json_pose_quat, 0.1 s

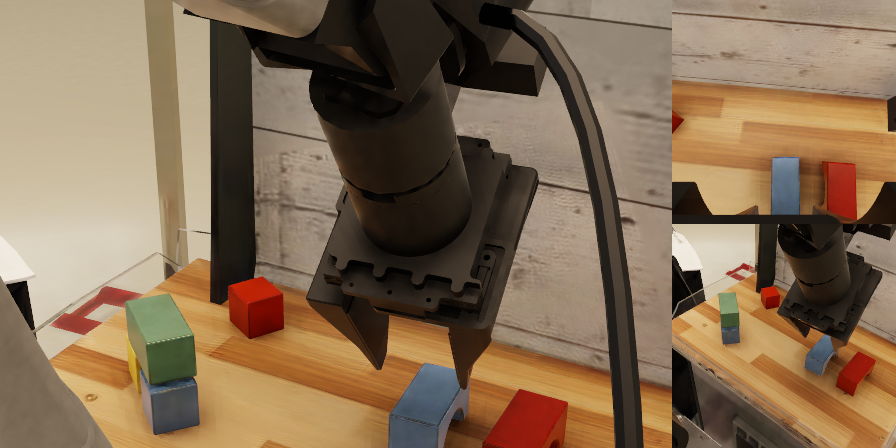R 272 -36 64, 57 5 -82, 9 -100 1, 47. Camera -205 -241 390, 80 43 -42, 48 -88 0
{"arm": {"position": [0.272, -0.036, 0.064], "rotation": [0.010, -0.953, -0.042, -0.299], "gripper": 0.047}}

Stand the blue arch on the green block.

{"arm": {"position": [0.272, -0.036, 0.063], "gripper": 0.048}}
